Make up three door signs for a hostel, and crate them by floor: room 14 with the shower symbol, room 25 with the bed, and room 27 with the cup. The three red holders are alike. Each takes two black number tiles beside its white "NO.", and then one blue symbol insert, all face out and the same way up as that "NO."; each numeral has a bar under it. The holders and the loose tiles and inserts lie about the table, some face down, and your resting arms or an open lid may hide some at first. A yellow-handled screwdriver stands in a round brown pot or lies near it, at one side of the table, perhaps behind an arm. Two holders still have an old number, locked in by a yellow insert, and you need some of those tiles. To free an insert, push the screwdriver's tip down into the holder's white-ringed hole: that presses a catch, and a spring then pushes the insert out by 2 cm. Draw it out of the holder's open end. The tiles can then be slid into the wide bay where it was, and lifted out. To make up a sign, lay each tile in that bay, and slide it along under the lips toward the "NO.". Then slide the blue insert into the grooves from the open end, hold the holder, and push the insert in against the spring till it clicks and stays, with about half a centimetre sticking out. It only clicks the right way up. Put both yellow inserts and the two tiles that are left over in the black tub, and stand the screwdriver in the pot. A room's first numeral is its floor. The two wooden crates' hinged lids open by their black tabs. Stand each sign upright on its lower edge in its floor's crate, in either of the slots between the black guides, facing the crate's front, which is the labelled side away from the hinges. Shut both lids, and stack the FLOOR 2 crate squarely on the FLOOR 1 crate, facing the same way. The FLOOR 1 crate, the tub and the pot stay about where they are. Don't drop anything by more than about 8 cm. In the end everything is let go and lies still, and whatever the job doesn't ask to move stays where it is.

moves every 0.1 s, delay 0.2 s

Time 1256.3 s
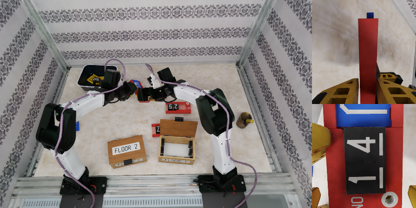C556 R478699388422561513560567544091 L469691397552564556568429518016

R501499500500500500484
R500498500500500501490
R500498500500500501490
R500498500500500501490
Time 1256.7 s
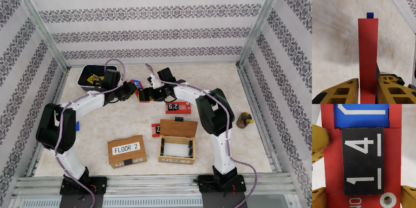C556 R479699388423562513560566544070 L469691397553564556568429518016

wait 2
R500498499 L501500500500501500522
R499498499 L501500500500501500522
R499498499 L500500500500500500517
L498502500
L498503499
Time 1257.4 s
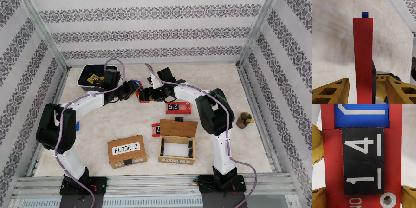C556 R479699388423562513561567543070 L470690397554563556567427517036

L498503499
L491501493497499502500
L485498487496500503500
R505496500 L480490480496500502500
R509494500 L477482475
R510492499 L478480475499501502500
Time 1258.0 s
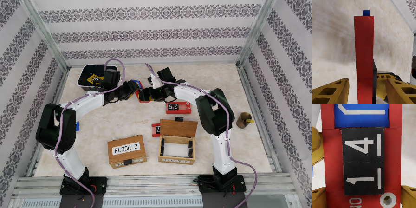C556 R479699388422562513561567543070 L468689395554564555567428518036

R510492498 L484488478499502502500
R505492497 L486496482499502502508
R500492495502499500490 L486501485499502502508
R498492493 L485501488500501502500
